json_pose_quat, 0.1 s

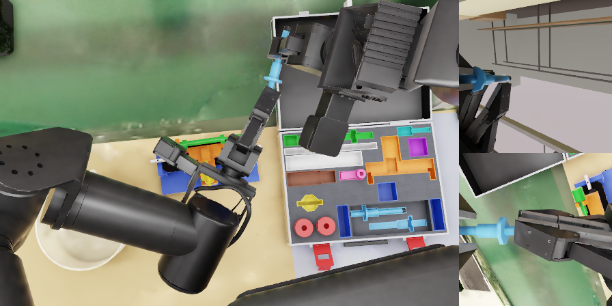R 415 -85 296, 43 32 -84, 30 83 47, 25. L 357 -50 267, 74 -62 26, -20 17 97, 9. Camera 190 50 904, 15 -3 -99, -22 -98 0
{"right": {"position": [0.415, -0.085, 0.296], "rotation": [0.183, 0.199, 0.939, 0.210], "gripper": 0.025}, "left": {"position": [0.357, -0.050, 0.267], "rotation": [0.719, 0.551, 0.259, 0.336], "gripper": 0.009}}

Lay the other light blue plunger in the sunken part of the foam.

{"right": {"position": [0.414, -0.083, 0.295], "rotation": [0.183, 0.200, 0.939, 0.214], "gripper": 0.000}, "left": {"gripper": 0.000}}
